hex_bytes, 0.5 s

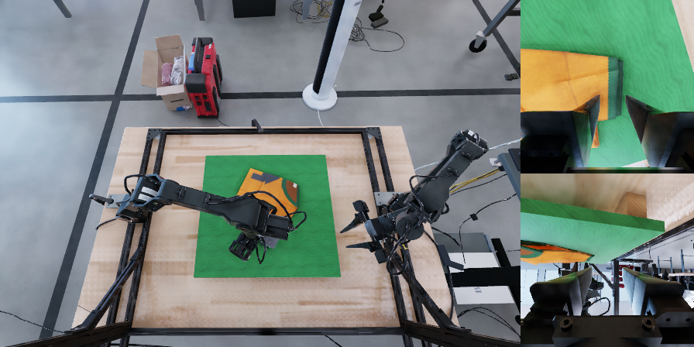R 255 778 148, -80 57 -20, 26 2 -97, 41. L -22 817 171, 6 100 2, -53 5 -85, 37. Camera 931, -1 91 42, 100 1 0

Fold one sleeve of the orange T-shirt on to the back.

80080080080080080080080880982F7F780180C8AC
